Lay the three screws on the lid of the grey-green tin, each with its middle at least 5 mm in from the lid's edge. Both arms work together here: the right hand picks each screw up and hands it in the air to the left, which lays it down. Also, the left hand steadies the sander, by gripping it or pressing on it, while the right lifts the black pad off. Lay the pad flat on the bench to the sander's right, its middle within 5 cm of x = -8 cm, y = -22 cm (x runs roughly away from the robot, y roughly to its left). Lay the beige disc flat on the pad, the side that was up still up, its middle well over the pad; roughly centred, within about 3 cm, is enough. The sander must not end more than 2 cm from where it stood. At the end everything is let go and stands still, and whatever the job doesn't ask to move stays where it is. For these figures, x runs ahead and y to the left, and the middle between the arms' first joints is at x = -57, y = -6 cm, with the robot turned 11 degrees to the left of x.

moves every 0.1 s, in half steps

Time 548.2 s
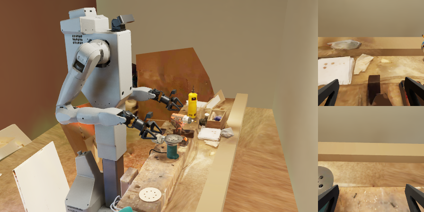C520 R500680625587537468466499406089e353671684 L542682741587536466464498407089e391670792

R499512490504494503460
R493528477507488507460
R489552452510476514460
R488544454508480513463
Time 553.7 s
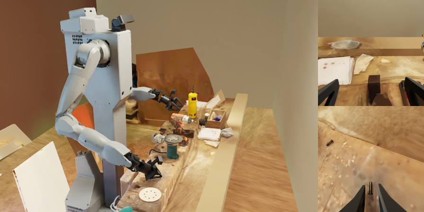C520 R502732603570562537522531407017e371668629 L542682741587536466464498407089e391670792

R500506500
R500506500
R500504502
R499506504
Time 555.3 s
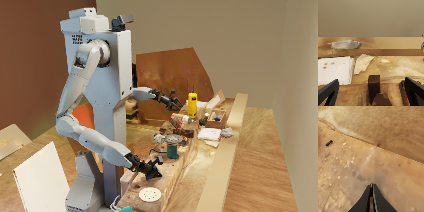C520 R503733603570561537523530407004e372668629 L542682741587536466464498407089e391670792

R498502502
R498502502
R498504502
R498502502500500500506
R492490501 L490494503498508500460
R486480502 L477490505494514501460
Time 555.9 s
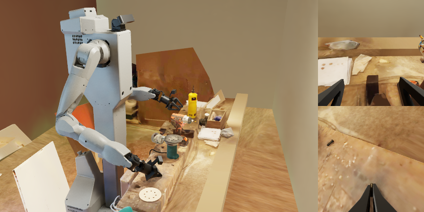C520 R502732604570561537523530408004e370668629 L541681741585536462461497408064e390669794

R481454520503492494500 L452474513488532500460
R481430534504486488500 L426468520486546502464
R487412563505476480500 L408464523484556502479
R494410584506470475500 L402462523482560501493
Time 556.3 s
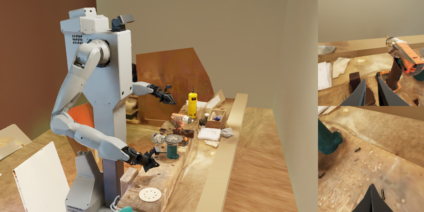C520 R499719613571553547536530412000e364666629 L527673743567528431433485428017e387661813

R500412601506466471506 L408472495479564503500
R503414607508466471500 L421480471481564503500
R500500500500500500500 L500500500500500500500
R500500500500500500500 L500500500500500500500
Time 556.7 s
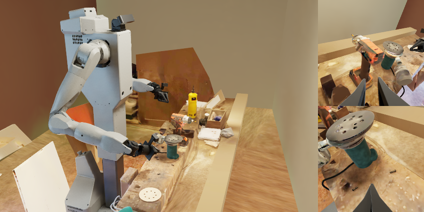C520 R500708629568541560553528420000e361665630 L516670742544523413415480451017e391654829

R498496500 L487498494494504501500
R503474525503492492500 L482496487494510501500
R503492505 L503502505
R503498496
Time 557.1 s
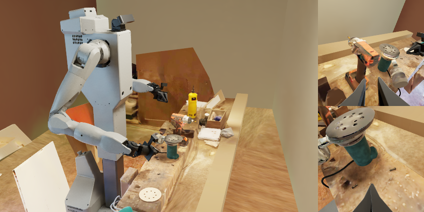C520 R499709628568542560553528420000e361665629 L514669740543520412415477453017e389655827

R503496496
R503496496
R503496496
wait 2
R500508486497500504500
R500516472497500508500
R500534439494498517518
R502546411489498523518
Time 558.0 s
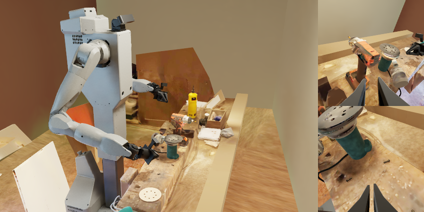C520 R498714621565548559551530420011e364664626 L514669740543520412415478453017e389654827

R505554406487498522513
R506556416489500521500
R506554454492498515500
R506548485495498509500
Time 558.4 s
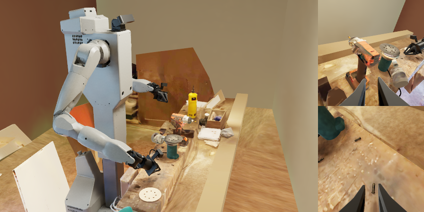C520 R500725607558560555548530417017e372662618 L514669740543520412415478453017e389654827

R506530503
R503522508
R501512506
R499506506
